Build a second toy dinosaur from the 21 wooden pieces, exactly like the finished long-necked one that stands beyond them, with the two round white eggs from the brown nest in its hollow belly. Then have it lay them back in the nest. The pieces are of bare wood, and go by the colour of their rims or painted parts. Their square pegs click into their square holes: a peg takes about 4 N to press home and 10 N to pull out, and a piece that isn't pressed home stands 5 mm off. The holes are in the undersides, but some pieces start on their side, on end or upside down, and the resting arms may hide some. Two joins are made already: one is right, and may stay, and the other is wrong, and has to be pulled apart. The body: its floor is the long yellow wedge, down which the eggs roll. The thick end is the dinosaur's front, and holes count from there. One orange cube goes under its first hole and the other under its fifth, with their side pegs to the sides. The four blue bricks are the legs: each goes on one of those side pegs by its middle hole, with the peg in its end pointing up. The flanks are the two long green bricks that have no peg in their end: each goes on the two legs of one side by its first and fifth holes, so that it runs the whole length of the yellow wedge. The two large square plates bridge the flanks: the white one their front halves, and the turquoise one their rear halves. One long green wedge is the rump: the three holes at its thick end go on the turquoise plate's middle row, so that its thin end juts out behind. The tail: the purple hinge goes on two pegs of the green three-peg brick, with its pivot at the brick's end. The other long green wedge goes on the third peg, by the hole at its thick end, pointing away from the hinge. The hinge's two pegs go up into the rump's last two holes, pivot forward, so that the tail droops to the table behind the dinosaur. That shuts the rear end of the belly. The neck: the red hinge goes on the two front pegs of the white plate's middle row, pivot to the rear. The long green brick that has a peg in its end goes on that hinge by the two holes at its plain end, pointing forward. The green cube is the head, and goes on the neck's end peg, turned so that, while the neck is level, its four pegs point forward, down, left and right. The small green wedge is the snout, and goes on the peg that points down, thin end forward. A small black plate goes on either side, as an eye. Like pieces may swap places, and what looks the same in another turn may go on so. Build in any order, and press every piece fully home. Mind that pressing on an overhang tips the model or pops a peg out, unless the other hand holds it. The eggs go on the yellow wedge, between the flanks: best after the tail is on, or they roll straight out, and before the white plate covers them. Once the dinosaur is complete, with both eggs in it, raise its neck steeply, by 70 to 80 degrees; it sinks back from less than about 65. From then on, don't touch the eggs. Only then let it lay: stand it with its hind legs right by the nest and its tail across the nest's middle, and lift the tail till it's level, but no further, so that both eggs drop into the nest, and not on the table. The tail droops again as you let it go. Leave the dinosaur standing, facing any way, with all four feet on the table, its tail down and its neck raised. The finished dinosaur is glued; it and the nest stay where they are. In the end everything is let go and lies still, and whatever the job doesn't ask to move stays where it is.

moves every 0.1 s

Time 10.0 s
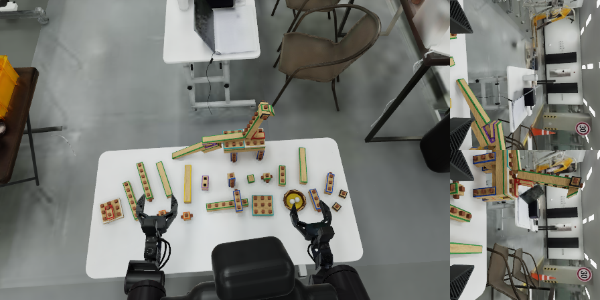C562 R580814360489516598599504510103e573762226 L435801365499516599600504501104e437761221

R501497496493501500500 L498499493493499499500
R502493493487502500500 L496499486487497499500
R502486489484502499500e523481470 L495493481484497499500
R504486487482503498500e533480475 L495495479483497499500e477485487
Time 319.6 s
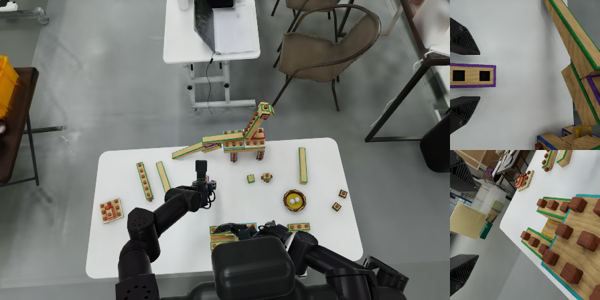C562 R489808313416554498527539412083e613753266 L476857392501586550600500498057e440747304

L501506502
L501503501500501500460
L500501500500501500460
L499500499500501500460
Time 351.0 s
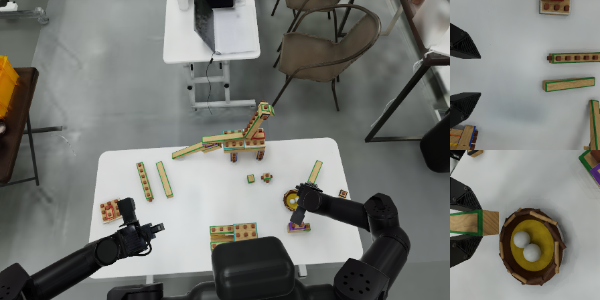C562 R594849381524586544412501548031e613730305 L432808328508594533594482529047e380698254

R499491474500519501490
R499492473500518501490
R499490475501518501490
R499491473500519501490
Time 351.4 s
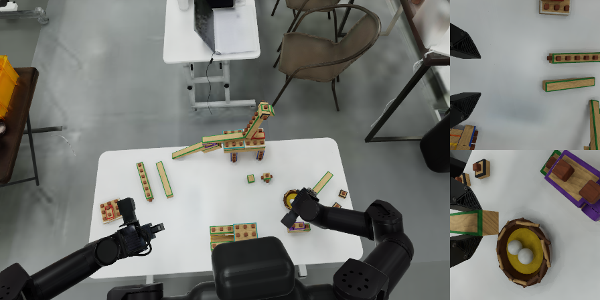C562 R594845369536586535430500572031e615732301 L432808328508594533594482529047e380698254

R499492474500519501490
R499491475500519501490e500511490
R498491473500519501490e499512490
R499492473501519501490
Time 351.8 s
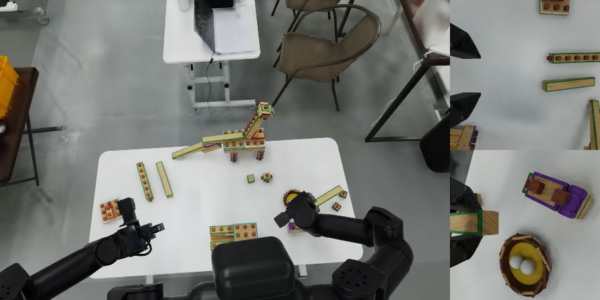C562 R595841358545586524453500588031e616736298 L432808328508594533594482529047e380698254

R499493473500519500490
R497492475500519500490
R496492476501519501490
R496493475501518501490
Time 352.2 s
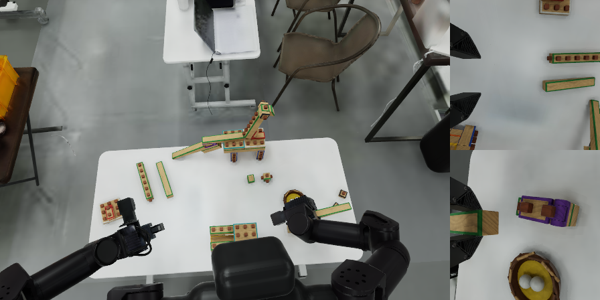C562 R596838346550586510480500598031e614739297 L432808328508594533594482529047e380698254

R497502478500516501490
R497509483500513501490
R499510487500510500490
R499510494500505500490
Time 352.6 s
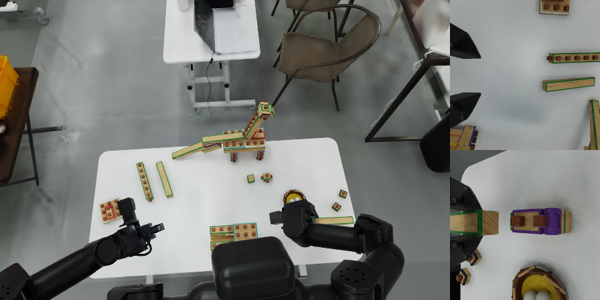C562 R596840340550586503495500600031e611742296 L432808328508594533594482529047e380698254

R499510499
R500509501
R499508501
R499508501e495508494
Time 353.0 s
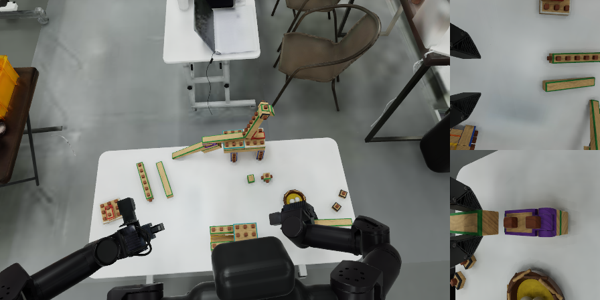C562 R596844339550586502496500600031e609744295 L432808328508594533594482529047e380698254

R499508501e495509493
R500508499
R500505500
R500502502
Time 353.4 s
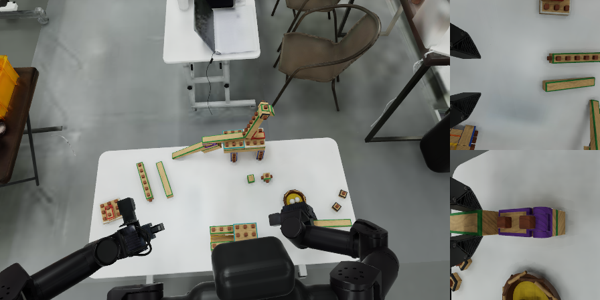C562 R596847339550586502496500600031e608746293 L432808328508594533594482529047e380698254

hold
hold
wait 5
R497500500
R494501499
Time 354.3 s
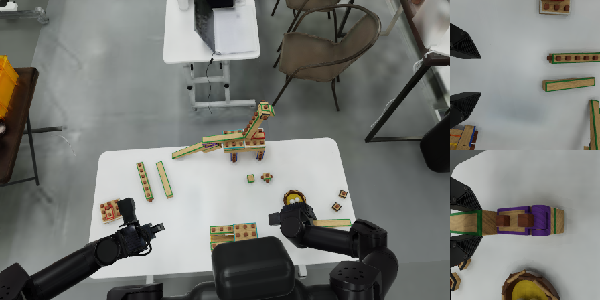C562 R595847340550587502496500600031e608747293 L432808328508594533594482529047e380698254

R494501499
R495502499
R496503499
R498502499
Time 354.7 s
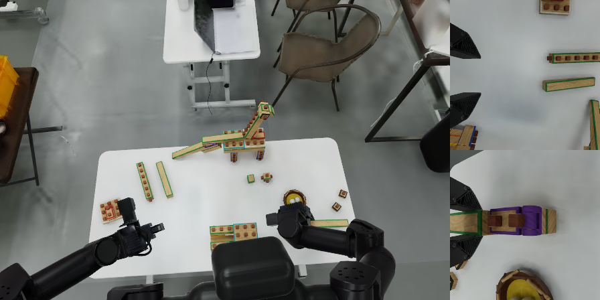C562 R593848340550587502497500600031e606748294 L432808328508594533594482529047e380698254

hold
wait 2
R501500498500500499490
R501499498499499498490
R500500499
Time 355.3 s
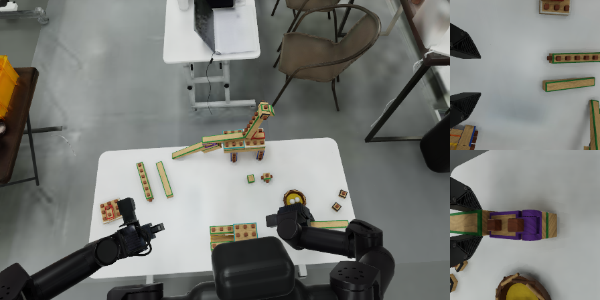C562 R593848339551586502496500600031e606748294 L432808328508594533594482529047e380698254

R499500502
hold
hold
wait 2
R500501502501501501490
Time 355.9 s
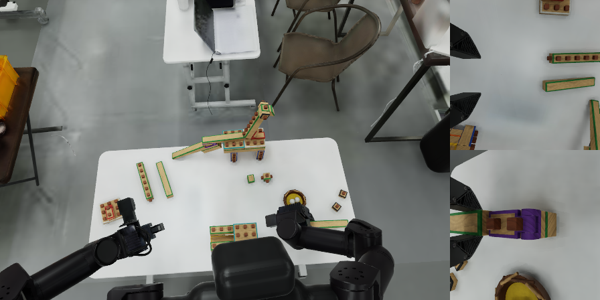C562 R593848339551586502496500600031e605748294 L432808328508594533594482529047e380698254

R500502502
R500502500
R500502498
R500503499
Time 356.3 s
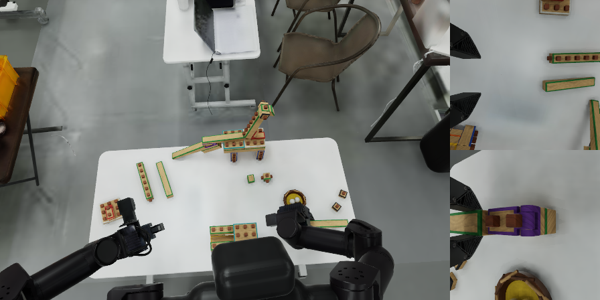C562 R593848340551586502496500600031e605748294 L432808328508594533594482529047e380698254

R500503499
R500500500
R500500500
R500499500
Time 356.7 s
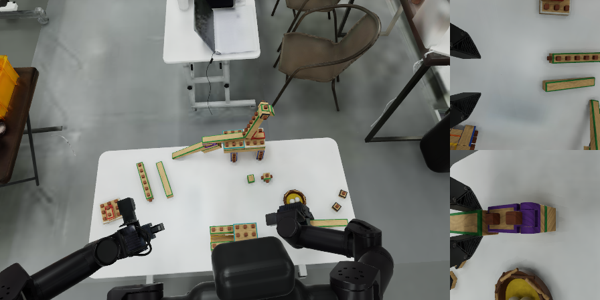C562 R593849340551586502496499600031e605748294 L432808328508594533594482529047e380698254

hold
hold
R500500497
R500500495
R500500495
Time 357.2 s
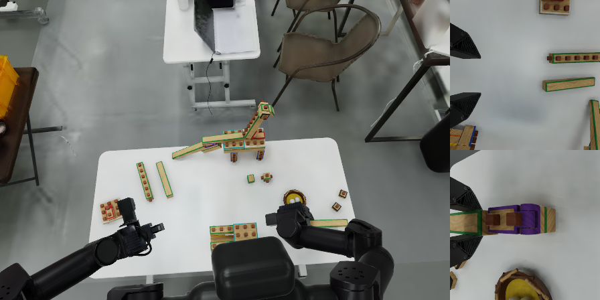C562 R592848340551586502497500600031e605748294 L432808328508594533594482529047e380698254

R501501495
R502501497
R502501498
R501501500
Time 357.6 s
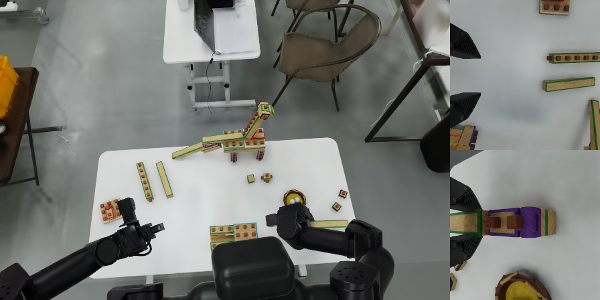C562 R593848339551586502497500600031e605748294 L432808328508594533594482529047e380698254

hold
R499501500
R497501500e498504495
R498500498e499504494
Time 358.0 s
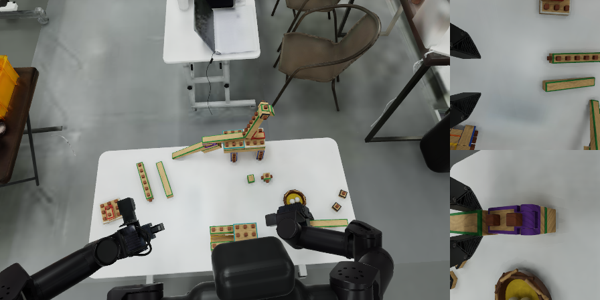C562 R592848340551586503496499600031e605749293 L432808328508594533594482529047e380698254

R499502495
R501501496
R502500498
R502501499
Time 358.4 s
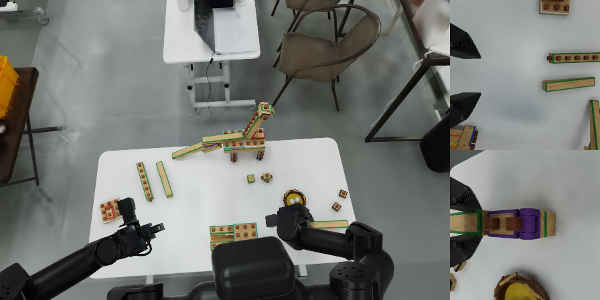C562 R593849339551586502496500600031e605749292 L432808328508594533594482529047e380698254

R503501500
R501502500
R500503500
R500503500
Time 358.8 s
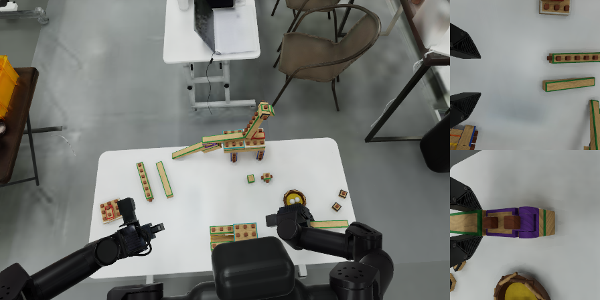C562 R593849339551586502496500600031e605749292 L432808328508594533594482529047e380698254

hold
hold
hold
R499503499
R500505498499500500490
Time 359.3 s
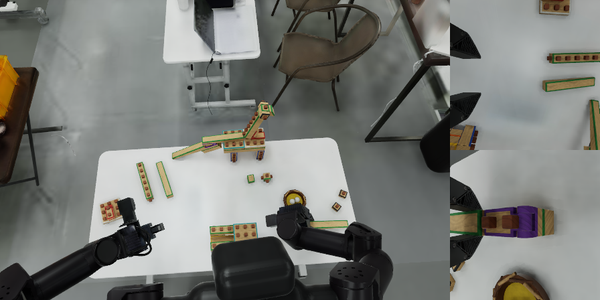C562 R593850339551586502497500600031e604750292 L432808328508594533594482529047e380698254

R500505498
R500504498
R500504497
R500504496
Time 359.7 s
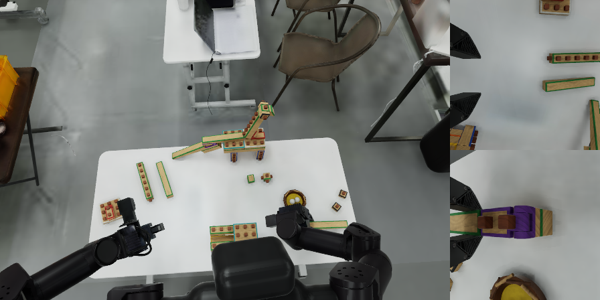C562 R593851339551586502496500600031e604750292 L432808328508594533594482529047e380698254

R500504495
R500504495498500501490
R500505495
R500500500500500500490
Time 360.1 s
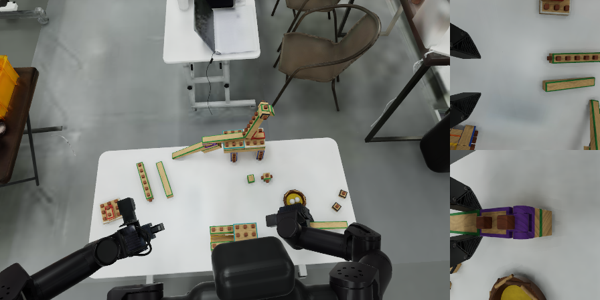C562 R593851339550586501497501600031e604750292 L432808328508594533594482529047e380699254

hold
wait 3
R500500500500500500517 L500509513501499501500
R499500501500500500517 L500518525502499503500
R499500501500500500515 L502518529503499502500
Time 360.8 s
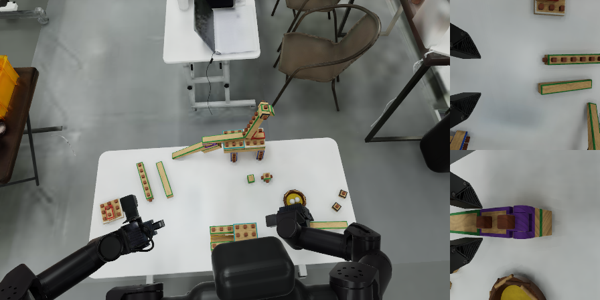C562 R593851339550586501497500600040e604750292 L431812332505594533594485529047e381706255

R493489501500500500507 L504517530503499502510
R488479500 L502519532503498503510
R485474503 L504520533503498502508
R491482502 L503513522
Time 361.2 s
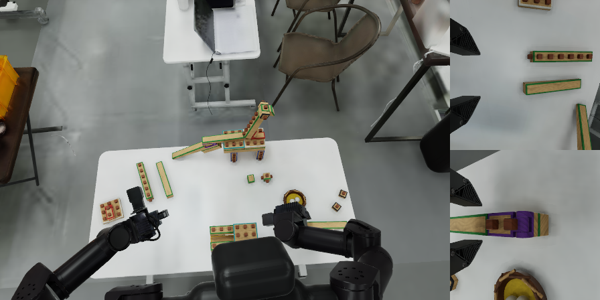C562 R588844339550586501497501600047e604748294 L432820344501593537594487531057e386723259

R485484504500498503505 L503513521502499502500
R478482502498496506505 L500517527502499504500
R473479504498495507500 L503522530502499503500
R483485503499497504500 L502513522
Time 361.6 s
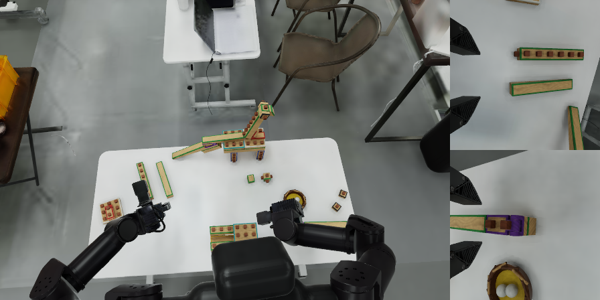C562 R580838338544590500493503600051e606746296 L431826354496592539595491531057e391732263

R481488504499496505500 L503513521502499501500
R475488503497495508500 L501518526502499503500
R470485504497494510500 L503521530502498503500
R481489506499496506500 L504513521
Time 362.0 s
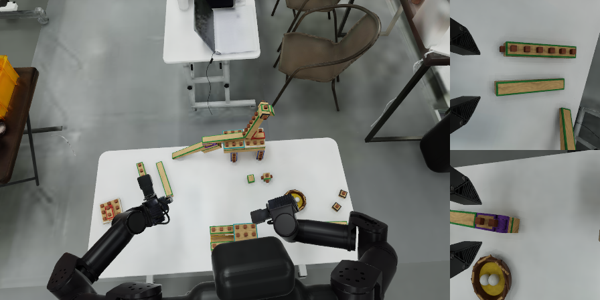C562 R570833339535594499485506599051e607744298 L432833364492590542594493533057e398740270

R481490504499496506500e502491509 L503513521501499502500
R475489503498495508500e502490510 L501518526502499503500e523518516
R471485506498494509500 L504521531503499503500e528519519
R481490505498496506500 L503514520
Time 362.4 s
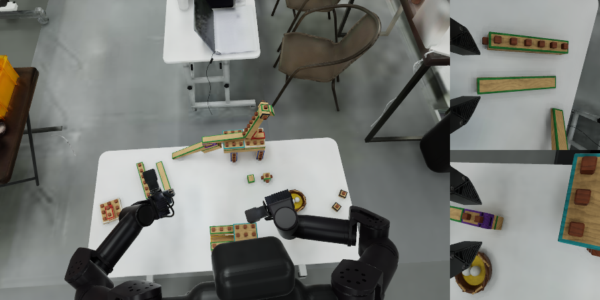C562 R560830340525597497478508597051e607741301 L432840374487589544594496534057e407746277

R481490505499496507500 L503513521501499502500
R475489504498495508500 L500517527502499503500
R471487504497494509500e499494508 L504520531502499503500
R480491503498496506500e499493508 L502513521
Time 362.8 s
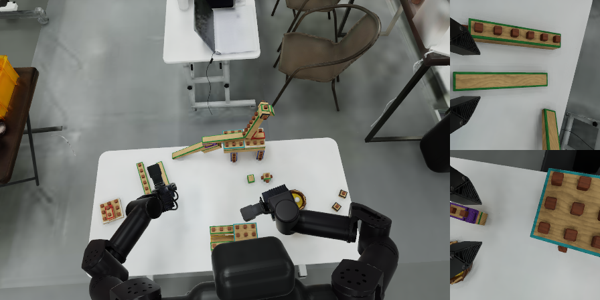C562 R551826340514599495470510595051e607740302 L432847383483587546594499535057e415749284

R478488506499496507500 L503504509
R470487503497494510500
R468485505498494510500
R469485505498494510500
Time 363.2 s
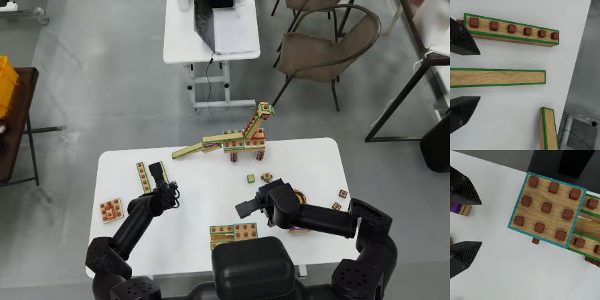C562 R540821341503600491461509592051e606739304 L432848385483587546593499536057e417749286

R466485504497493511500
R469486506497494510500
R469487506497495509500
R467486506497494510500
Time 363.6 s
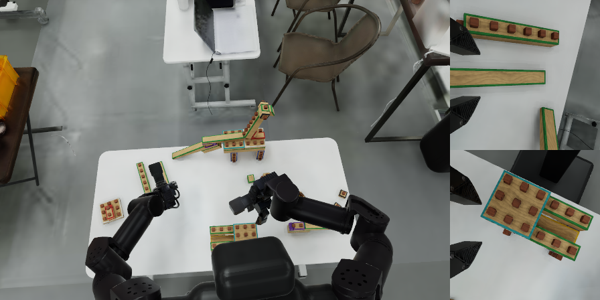C562 R526816341490598485452509587051e603739306 L432848385483587546593499536057e417749286

R469486506498494510500
R469486506498494510500
R469486504497494510500
R471486505497495509500
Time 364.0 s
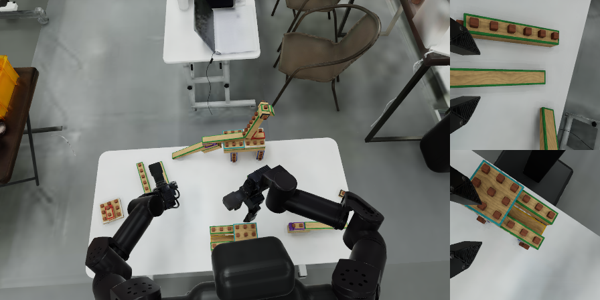C562 R514811342478595478443505582051e599740308 L432848385483587546593499536057e417749286

R483491505499497505500
R485493504499497504500
R485494502499497505500
R485493503499498505500
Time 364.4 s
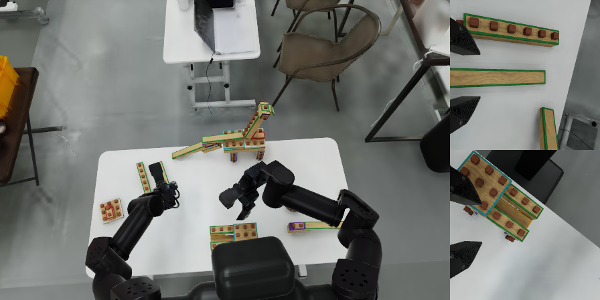C562 R508809342473593475439503580051e596740310 L432848385483587546593499536057e417749286

R489494502499498504500
R491495502499498503500
R492496503
R492496502500499502500
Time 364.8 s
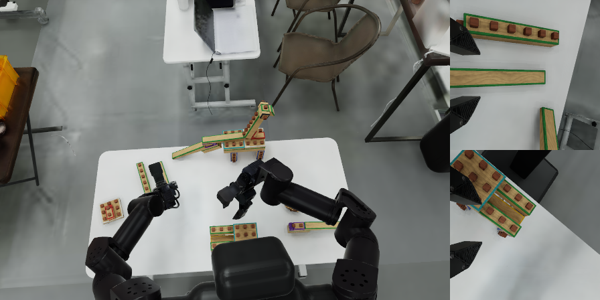C562 R504807343469591473437502578051e594740311 L432848385483587546593499536057e417749286

R492496501499498503500
R493496502499499503500
R495497502
R497498501
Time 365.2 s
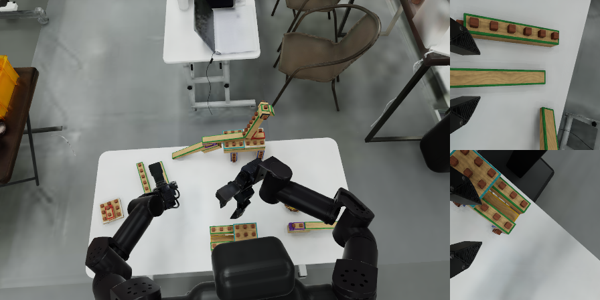C562 R501806343467590472436501577051e593740311 L432848385483587546593499536057e417749286

hold
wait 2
L499510506
L498518511501500501500
L499519510
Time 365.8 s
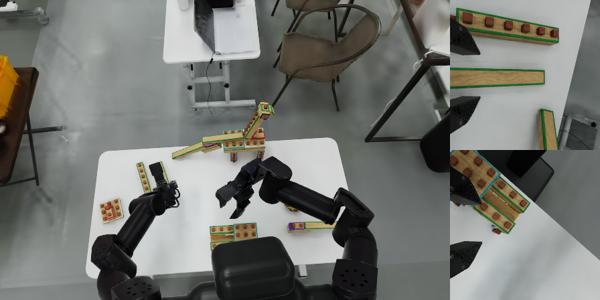C562 R501806343467590472436501577051e592740311 L431852388483587547594500535057e421750289

L501515508
L500511507
L499508506
L498507505
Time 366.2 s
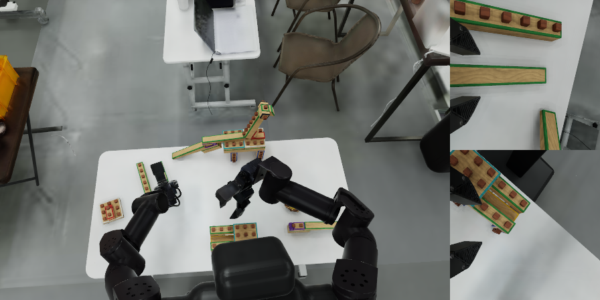C562 R501806343467590472436501577051e592740311 L431856390482587547593500535057e426751292

L498507504
L499506504
L499506503
L499506504
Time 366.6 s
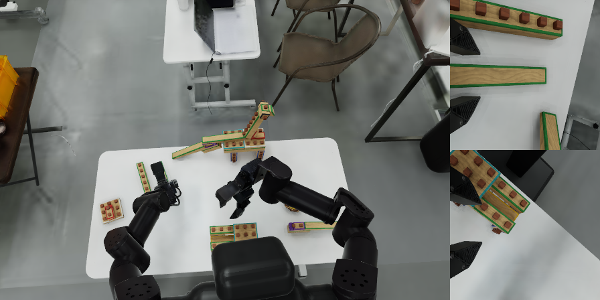C562 R501806343467590472436501577051e592740311 L430859392482587547593500536057e430750295

L499505503
L500502502500500500460
L500500501500500500460
L500500500500500500460
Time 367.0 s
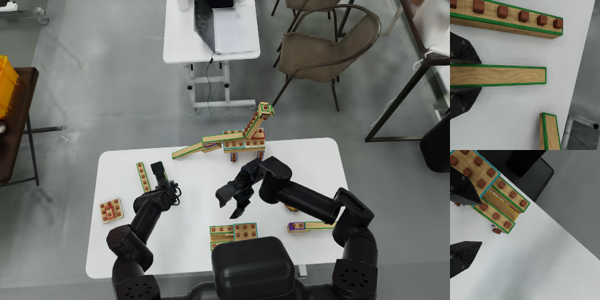C562 R501806343467590472436501577051e592740311 L430860392482587547593500536031e432750296

L500500500500500500470
L500500500500500500470
L500500500500500500470
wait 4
R501500501500499500507 L503486496500502500490
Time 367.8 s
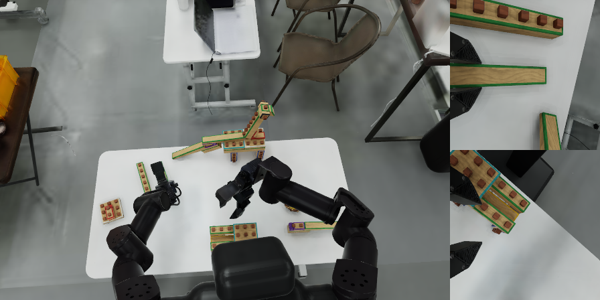C562 R501806343467590472436501577052e592740311 L431859392483587547594500535031e430750295

R501499501500499500507 L506472491501504500490
R501499500500499499505 L503475492501504500490
L507483483500507500490
L516484476500511499490
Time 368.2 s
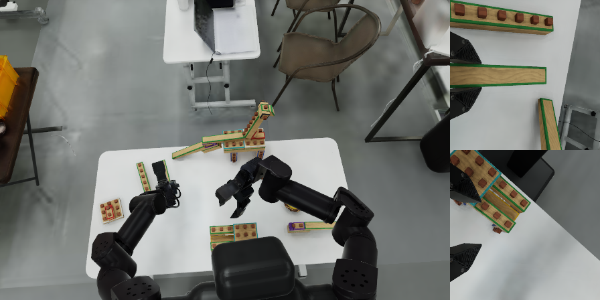C562 R501805343467590472436501577057e592740312 L434851389486586549596500529031e420749289

R501502499 L515487475500512499490
R501502499 L514489473500512500490
L518488471501514500490
L516491474501512500490
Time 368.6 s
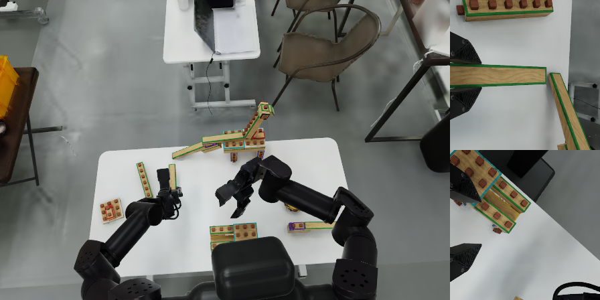C562 R501805343467590472436501577057e592740312 L442844379497585552600498509031e409746280

L515492473500512500490
L518489472500514500490
L515490475500512500490
L515490475500511500490
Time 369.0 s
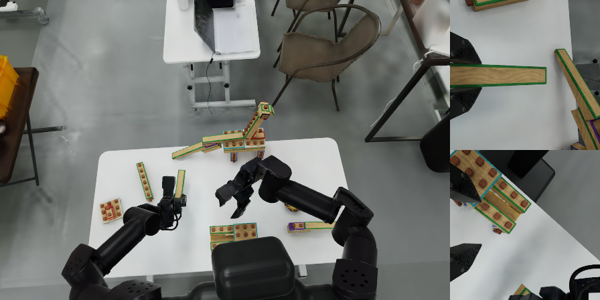C562 R501805343468590472435501576057e592740312 L449840369506585553600498491031e402743275

L518488472501513500490e487493485
L516490475501512500490e489494487
L515490474500512500490
L517488473500513500490
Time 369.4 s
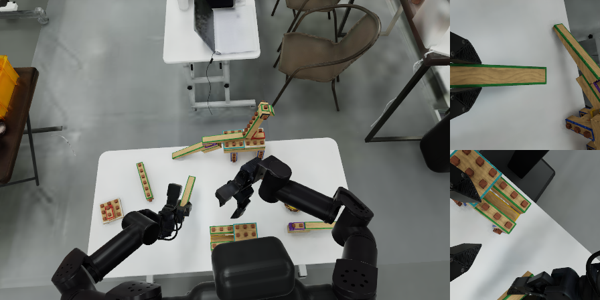C562 R501805343468590472435501576057e592740312 L457835360516584552596498473031e398739271

L516490475500512500490
L516490475501512500490
L518488473501513500490
L516490474500511500490
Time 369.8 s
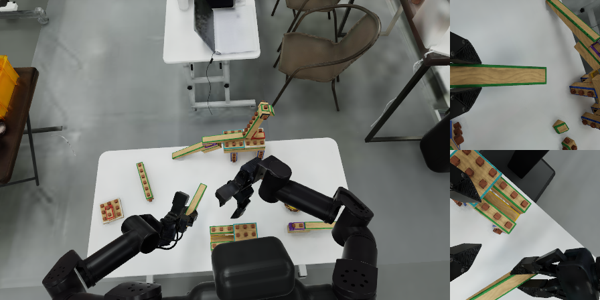C562 R501805343468590472435501576057e592740312 L464831351524583550591498458031e394736269

L515490475500512500490
L518488473500514500490
L516489476501512500490
L516487478501511500490
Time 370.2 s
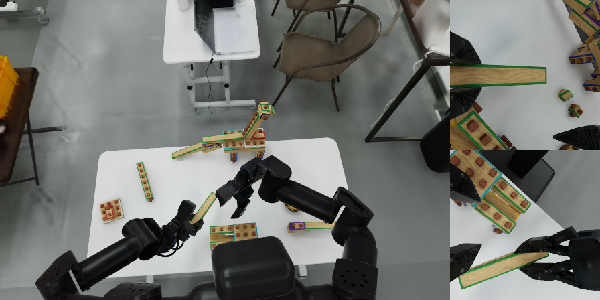C562 R501805343468590472435501576057e592740312 L472826341534583545581499442031e391732267

L516488476500512500490
L516488478501511500490
L508493488501506500490
L507495489500505500490
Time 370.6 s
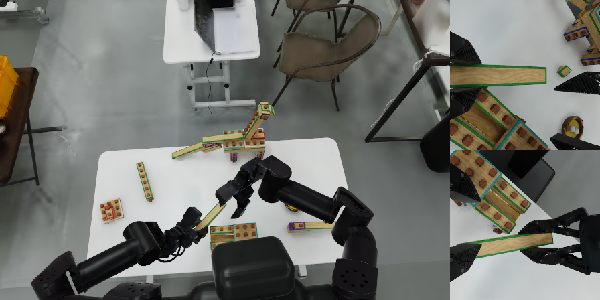C562 R501805343468590472435501576057e592740312 L477822334539582541574499432031e390730266

L507495489500506500490
L508494489500506500490
L505495491501504500490
L505496493501504500490
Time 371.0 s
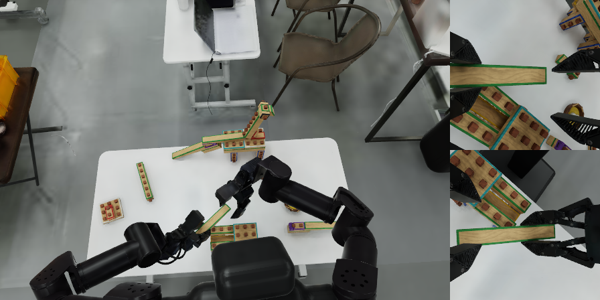C562 R501805343468590472435501576057e592740312 L480820330542582539568500427031e389729266

Re503496502 L504497493500503500490
Re503496502 L504497493500503500490
L504496494500503500490
L504497494500503500490
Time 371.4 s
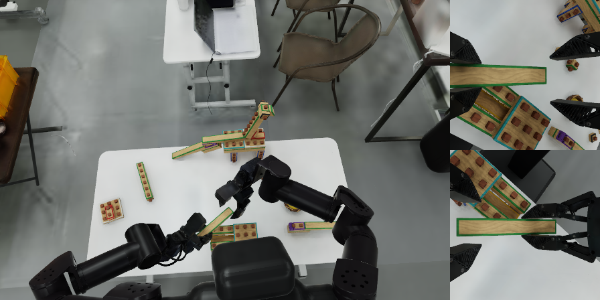C562 R501805343468590471435501576057e592739312 L482819328544582537565499424031e389728266

L502498497
L500499498
hold
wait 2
R497509498
